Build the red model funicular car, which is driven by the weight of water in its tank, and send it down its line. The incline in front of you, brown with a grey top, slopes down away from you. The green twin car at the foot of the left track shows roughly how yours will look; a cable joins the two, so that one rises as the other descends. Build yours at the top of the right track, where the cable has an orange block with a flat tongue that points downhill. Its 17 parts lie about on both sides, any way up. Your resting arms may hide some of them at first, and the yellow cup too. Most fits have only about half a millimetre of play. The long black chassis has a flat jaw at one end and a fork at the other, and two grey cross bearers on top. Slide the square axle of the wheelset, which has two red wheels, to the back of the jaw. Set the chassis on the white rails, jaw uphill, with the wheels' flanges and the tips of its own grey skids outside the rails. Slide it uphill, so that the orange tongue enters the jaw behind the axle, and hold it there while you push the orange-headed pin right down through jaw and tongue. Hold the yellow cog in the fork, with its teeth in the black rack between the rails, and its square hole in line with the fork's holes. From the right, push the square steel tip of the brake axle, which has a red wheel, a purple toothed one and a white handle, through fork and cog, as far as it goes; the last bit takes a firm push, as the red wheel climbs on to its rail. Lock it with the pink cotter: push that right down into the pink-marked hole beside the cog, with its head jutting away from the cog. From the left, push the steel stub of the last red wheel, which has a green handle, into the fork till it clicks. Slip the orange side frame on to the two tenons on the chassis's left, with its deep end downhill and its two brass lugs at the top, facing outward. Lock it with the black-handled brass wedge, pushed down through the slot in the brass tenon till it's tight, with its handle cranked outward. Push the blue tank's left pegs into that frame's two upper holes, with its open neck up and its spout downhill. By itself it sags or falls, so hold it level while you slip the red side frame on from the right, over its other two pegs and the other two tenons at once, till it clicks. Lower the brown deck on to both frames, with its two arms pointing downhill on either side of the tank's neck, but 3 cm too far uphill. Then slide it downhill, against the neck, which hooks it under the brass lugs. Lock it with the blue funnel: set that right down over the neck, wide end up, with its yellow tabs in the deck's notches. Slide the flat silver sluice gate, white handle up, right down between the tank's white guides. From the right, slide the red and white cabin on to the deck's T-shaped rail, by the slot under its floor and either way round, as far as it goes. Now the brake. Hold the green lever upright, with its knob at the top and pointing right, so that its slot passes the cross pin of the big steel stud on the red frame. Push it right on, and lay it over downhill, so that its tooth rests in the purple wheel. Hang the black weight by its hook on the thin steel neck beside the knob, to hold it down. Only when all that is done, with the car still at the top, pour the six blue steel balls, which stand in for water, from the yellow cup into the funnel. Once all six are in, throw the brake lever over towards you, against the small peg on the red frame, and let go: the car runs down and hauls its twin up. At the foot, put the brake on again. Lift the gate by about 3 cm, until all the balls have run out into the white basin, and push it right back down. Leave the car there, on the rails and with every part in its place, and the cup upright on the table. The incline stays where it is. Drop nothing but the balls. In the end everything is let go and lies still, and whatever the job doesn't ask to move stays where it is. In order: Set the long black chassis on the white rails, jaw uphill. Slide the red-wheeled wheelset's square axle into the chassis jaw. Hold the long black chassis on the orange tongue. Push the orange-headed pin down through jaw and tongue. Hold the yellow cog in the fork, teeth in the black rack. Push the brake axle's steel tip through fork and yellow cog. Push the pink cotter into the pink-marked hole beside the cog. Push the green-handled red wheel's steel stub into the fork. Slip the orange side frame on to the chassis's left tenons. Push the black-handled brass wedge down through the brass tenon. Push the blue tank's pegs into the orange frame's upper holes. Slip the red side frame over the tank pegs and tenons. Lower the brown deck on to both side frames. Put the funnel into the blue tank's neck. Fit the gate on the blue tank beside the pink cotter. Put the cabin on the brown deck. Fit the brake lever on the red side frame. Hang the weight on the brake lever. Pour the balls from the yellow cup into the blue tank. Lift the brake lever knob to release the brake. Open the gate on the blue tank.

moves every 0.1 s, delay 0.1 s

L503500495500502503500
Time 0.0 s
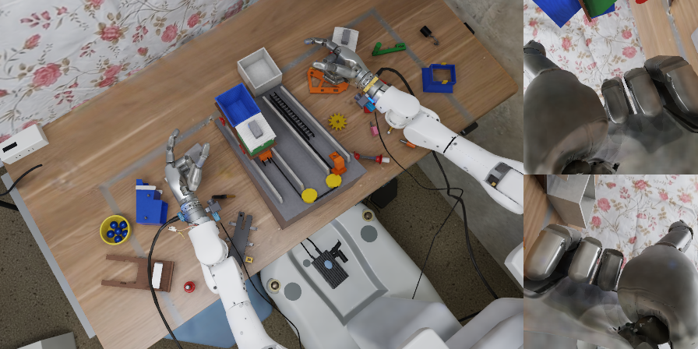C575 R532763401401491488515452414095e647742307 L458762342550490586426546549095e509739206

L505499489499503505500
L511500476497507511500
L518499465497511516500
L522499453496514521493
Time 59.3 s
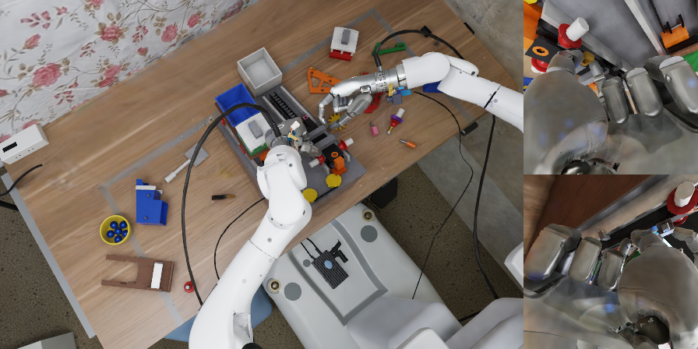C575 R542762352463550422572463442004e664719326 L531757334543588480452541578012e481708227

L500501500500500500490
L500501500500500500490
L500501500500500500490
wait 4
R500500500500500500514
R500500500500500500509
R500500500500500500513
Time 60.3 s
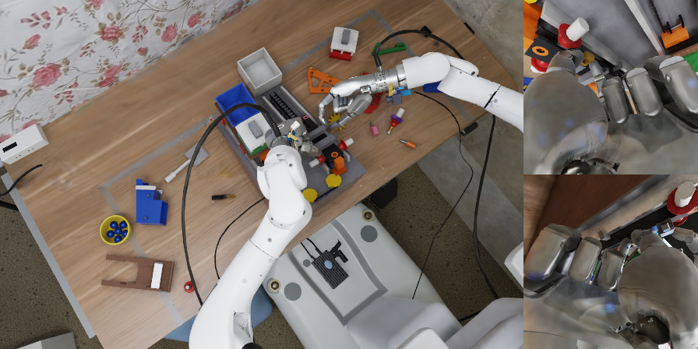C575 R542762352463550422572463442007e664719326 L531757335543588480452541578012e481708227

R500500500500500500509
R502497505500500500509
R505493511500500500506
R509487522
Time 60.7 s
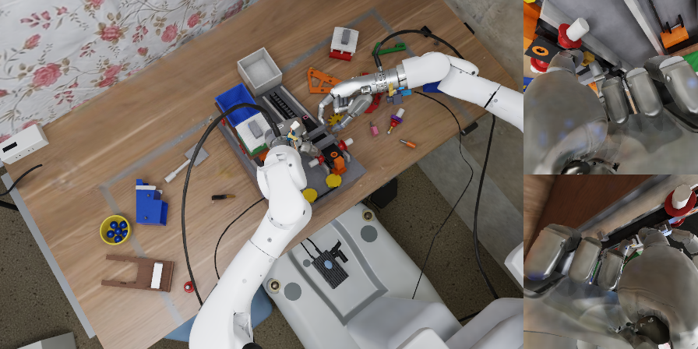C575 R543762352465550421573462443021e663719327 L530757335543588480452541577012e481708227

R511482531
R507486527501503501500
R503494517501503500500
R501500508
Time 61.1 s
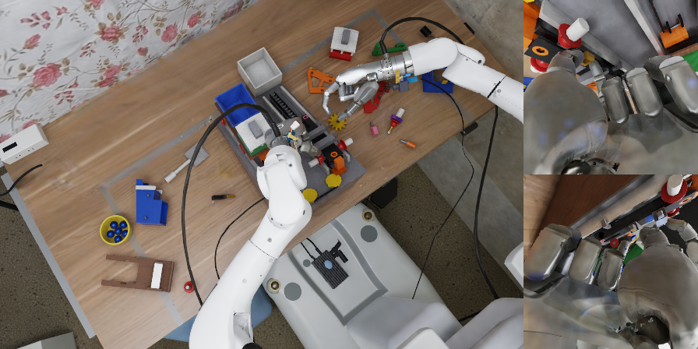C575 R545757358464549421574463444022e662717329 L530758335543588480452541578012e482708227

R501500507
R501500507
R501500508
R501500506
R500500504
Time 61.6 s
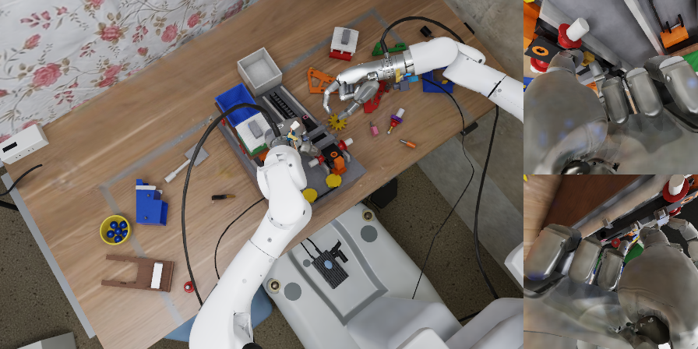C575 R546757359464550421573463443022e662717329 L530758335543588480452541578012e482708227

R500500502
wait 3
R498498501500502500500
R495496502499504500500
R489491501497509499500
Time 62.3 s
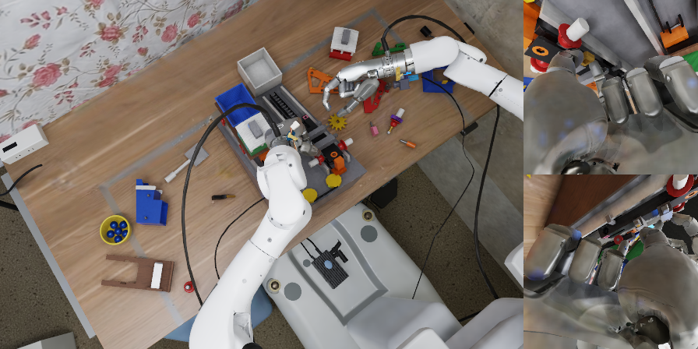C575 R545756361461550423571463440022e664716328 L530758335543588480452541578012e482708227

R484487501495513498500
R484486499495517496500
R484489499495520494500
R492497495497521492505
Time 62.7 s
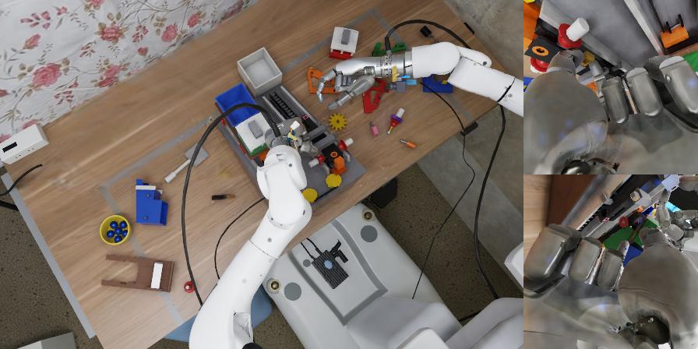C575 R539752364446547430554456428022e669714327 L530758335543588480452541578012e482708227

R498503493498521490505
R510514490499520487505
R518520489500519485500
R533530486503517482506
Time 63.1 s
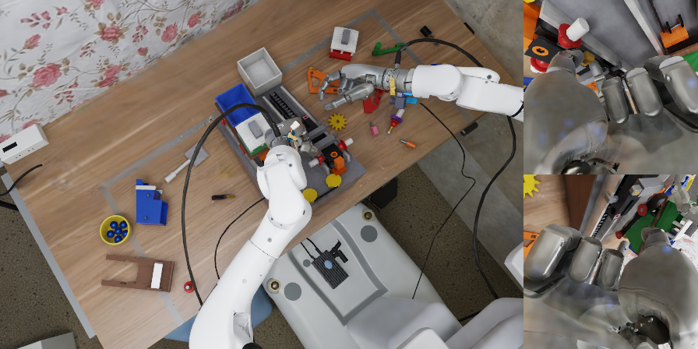C575 R542756365435558451516448416028e676711324 L530758335543588480452541578012e482708227

R543535484505515480500
R550538482506511480500
R551536482506508482500
R553534483507506482500
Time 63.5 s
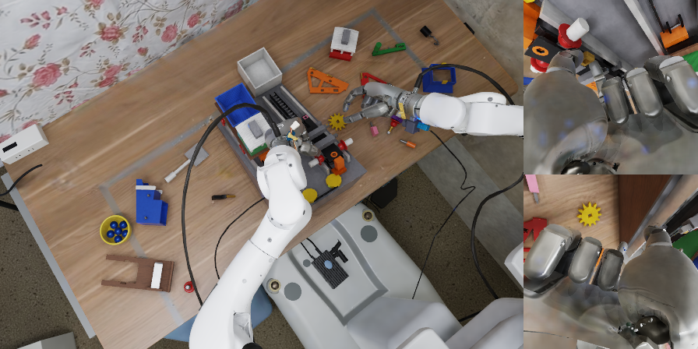C575 R558768362444576468489455412032e679711321 L530758335543588480452541578012e482708227

R555533483507504482500e514492492
R556531483508501483500e517484494
R559530486509500482500
R557528484508498483500
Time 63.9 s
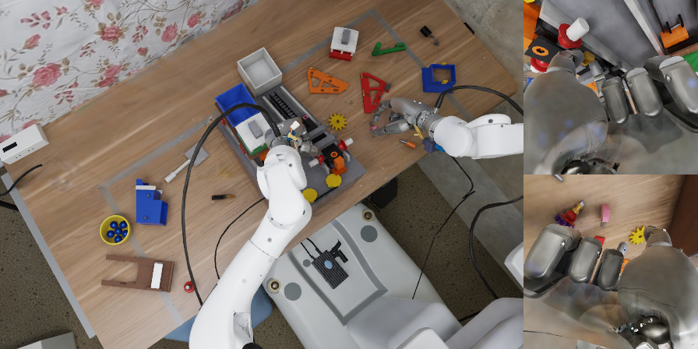C575 R584781358466593484473474407032e685707317 L530758335543588480452541578012e482708227

R553523485509497484500e513482495
R548518488509496485500
R542517487507495486500
R533513489505495489500
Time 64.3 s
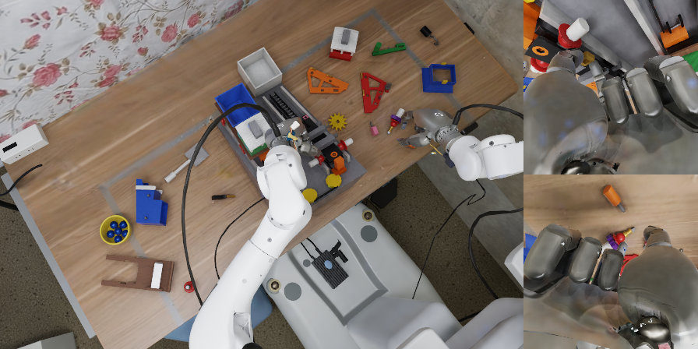C575 R601787355484599495473491404032e689702315 L530758335543588480452541578012e482708227

R527510490504495492500
R518506493503497495500
R512505493501498496500e505503493
R505503495e503506494
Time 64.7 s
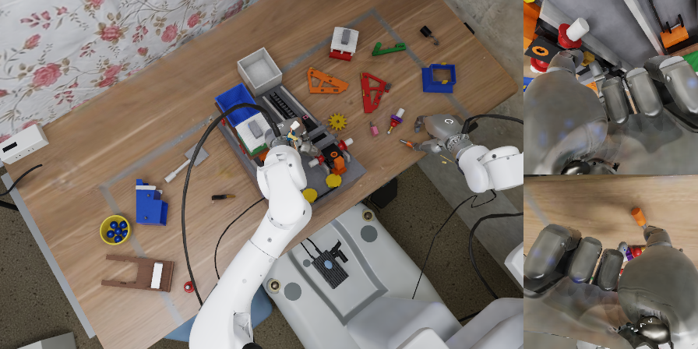C575 R610790354495600502479501402032e691698315 L530758335543588480452541578012e482708227

R502503494
R500502496
R499502497
R499502497
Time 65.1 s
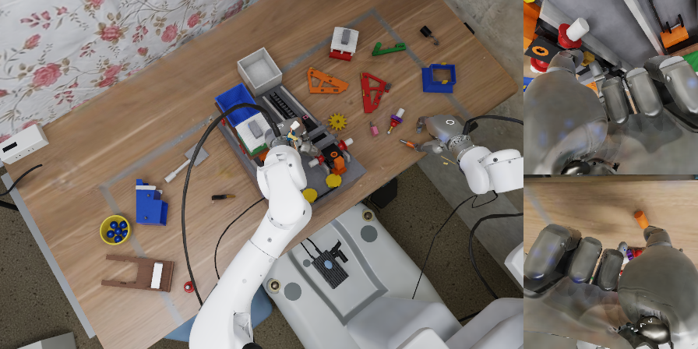C575 R611790353496600502479501402032e692699314 L530758335543588480452541578012e482708227

R500502497
R500501497
R500501498
hold
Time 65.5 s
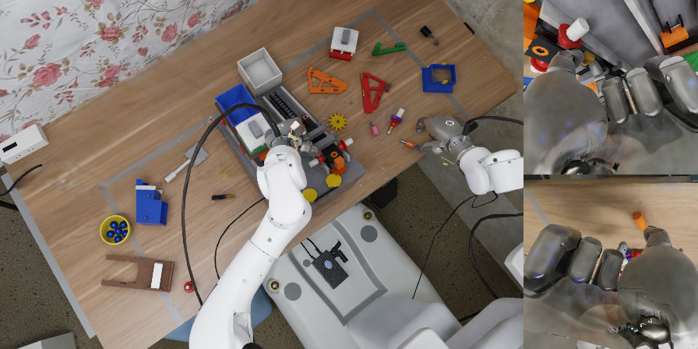C575 R611790353496600501479500402032e692699313 L530758335543588480452541578012e482708227

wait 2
R500504499502506506500
R500508498504511511500
R505514494504514512500
R505514495504514512500e511536453
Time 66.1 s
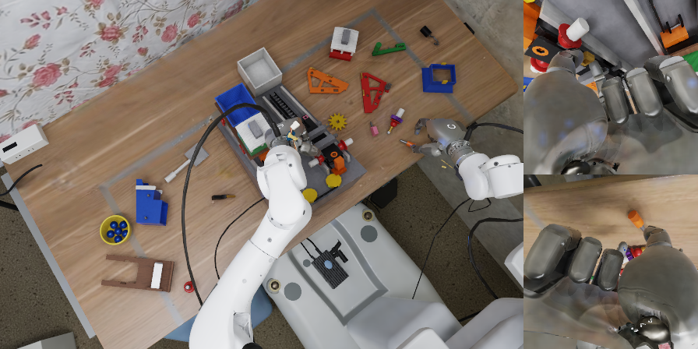C575 R610792353485599506469502405032e694705307 L530758335543588480452541577012e482708227

R505515495503513511500e508534453
R505517493502512510500
R503517496502507506500
R501518498500503502500
